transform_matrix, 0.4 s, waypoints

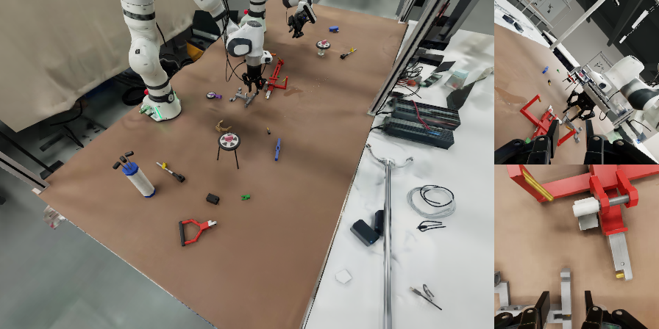R 359 -194 46, 1 0 -100, 100 3 1, 44. L 395 214 195, 13 -99 -6, -64 -13 76, 33. Camera 855 -1124 852, -29 49 -82, 87 49 -2
right matrix: -0.027 1.000 0.006 0.359 1.000 0.027 -0.004 -0.194 -0.004 0.006 -1.000 0.046; gripper: 0.044
left matrix: 0.757 -0.640 0.132 0.395 0.064 -0.130 -0.990 0.214 0.650 0.758 -0.058 0.195; gripper: 0.033

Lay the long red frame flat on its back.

right matrix: -0.107 0.994 -0.005 0.385 0.994 0.107 0.002 -0.104 0.003 -0.004 -1.000 0.082; gripper: 0.050
left matrix: 0.758 -0.639 0.131 0.396 0.062 -0.130 -0.990 0.214 0.649 0.758 -0.059 0.195; gripper: 0.032
